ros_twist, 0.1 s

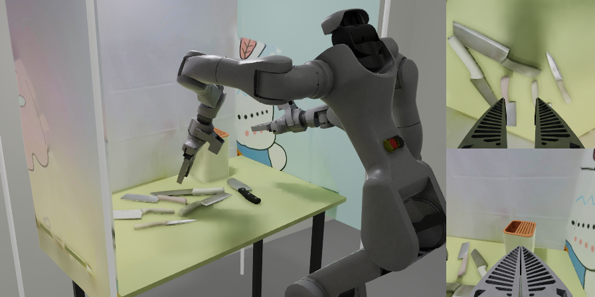R 594 -216 267, 92 18 -34, 20 -98 0, 0. L 629 109 136, 29 21 -94, -59 81 0, 59. Base. Camera -882 1160 917, 73 -60 -34, -64 -77 0

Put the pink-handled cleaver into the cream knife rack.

right_twist: {linear: {x: 0.000, y: 0.000, z: 0.000}, angular: {x: 0.00, y: 0.00, z: 0.00}}
right_gripper: {position: 0.000}
left_twist: {linear: {x: 0.000, y: 0.000, z: 0.000}, angular: {x: 0.00, y: 0.00, z: 0.00}}
left_gripper: {position: 0.060}
cmd_vel: {linear: {x: 0.048, y: -0.003}, angular: {z: 0.00}}
